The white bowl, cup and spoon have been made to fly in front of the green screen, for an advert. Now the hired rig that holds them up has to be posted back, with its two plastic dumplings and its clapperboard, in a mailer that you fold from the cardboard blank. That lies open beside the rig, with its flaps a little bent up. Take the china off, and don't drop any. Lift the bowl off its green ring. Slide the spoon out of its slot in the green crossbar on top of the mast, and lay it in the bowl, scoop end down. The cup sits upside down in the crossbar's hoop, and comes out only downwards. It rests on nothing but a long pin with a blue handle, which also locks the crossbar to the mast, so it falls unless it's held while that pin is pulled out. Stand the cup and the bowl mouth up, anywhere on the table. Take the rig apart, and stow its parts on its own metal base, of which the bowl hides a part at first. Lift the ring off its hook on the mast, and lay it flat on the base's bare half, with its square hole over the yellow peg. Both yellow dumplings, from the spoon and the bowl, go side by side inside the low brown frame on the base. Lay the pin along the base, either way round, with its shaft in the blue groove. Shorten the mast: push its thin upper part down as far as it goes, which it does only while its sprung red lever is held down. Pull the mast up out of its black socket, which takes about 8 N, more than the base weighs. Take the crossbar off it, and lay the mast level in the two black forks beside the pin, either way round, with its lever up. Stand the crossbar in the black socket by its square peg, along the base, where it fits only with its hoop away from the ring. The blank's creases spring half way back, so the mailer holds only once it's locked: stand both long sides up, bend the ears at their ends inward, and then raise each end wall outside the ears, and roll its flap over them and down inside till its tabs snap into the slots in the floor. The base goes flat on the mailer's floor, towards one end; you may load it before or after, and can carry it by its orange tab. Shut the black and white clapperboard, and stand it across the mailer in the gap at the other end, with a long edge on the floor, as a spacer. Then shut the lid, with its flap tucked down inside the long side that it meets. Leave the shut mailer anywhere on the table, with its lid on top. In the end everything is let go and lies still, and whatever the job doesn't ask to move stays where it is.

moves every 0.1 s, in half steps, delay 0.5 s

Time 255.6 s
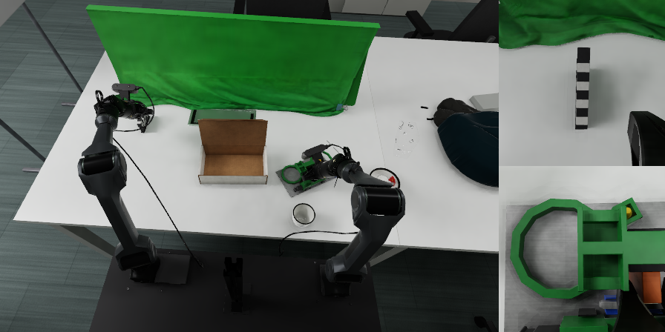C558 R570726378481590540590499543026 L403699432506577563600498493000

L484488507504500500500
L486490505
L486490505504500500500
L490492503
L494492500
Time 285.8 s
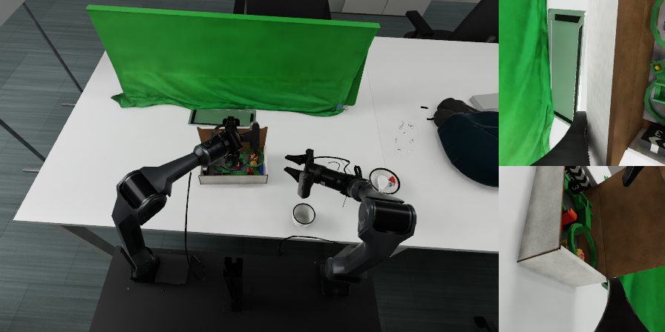C558 R538695371422531554499413549040 L495691390501578562500562422080

R500512502 L495538458480500501500
R500512502 L496530466484500503500
R500512502 L496530472486500503500
R502510502 L496528474488500503500
R502506502 L496530474488500503500
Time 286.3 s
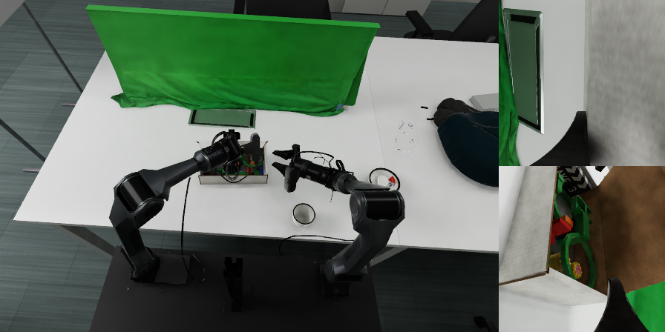C558 R531697376422531554499412548040 L495698380501586551501551414080

L496528474488500503500
L494528476488500503500
L494528476488500503500
L494528476488500503500
L495524480492500503500
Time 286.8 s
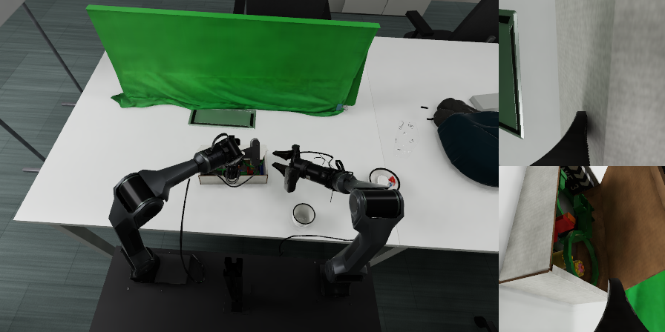C558 R531698377422531554499413549040 L495701375501590544501544410080

L495520486494500502500
L495516490
L495514492
L495514492
L495514492
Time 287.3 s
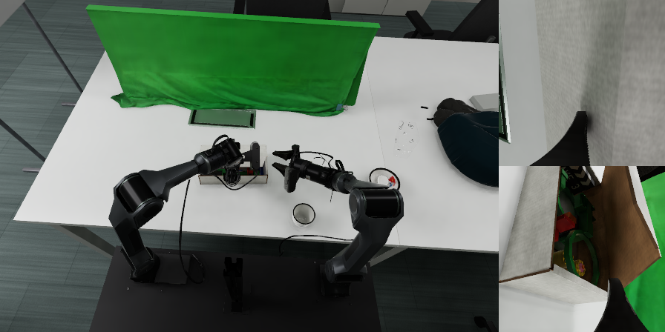C558 R531698377422532554498413549040 L495704372502592539501539408080

L496510494
L498506496
L500504498
hold
hold
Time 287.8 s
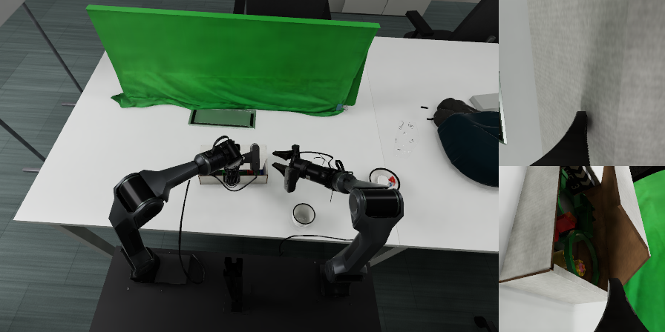C558 R531698377422532554498413549040 L495705371501592538501538408080

hold
hold
R490506503504498500500
R480512507506498500500
R467516520506500502500
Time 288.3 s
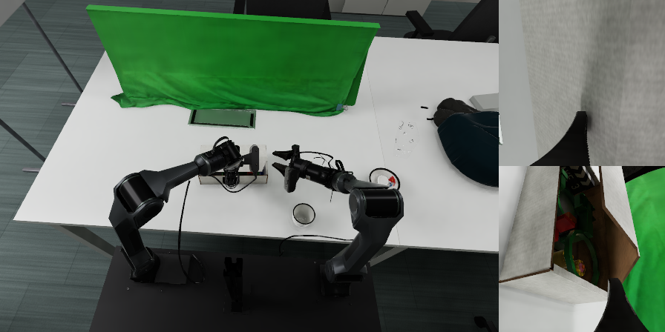C558 R531698377422532554498413549040 L494705371500593538501538407080

R458514529
R452512535 L499474490
R454512535 L500446478
R468510526 L500444478
R485506515 L501430480504500500500
R496502506 L501424480508500497500
R502500504500502500492 L501432488520500499500
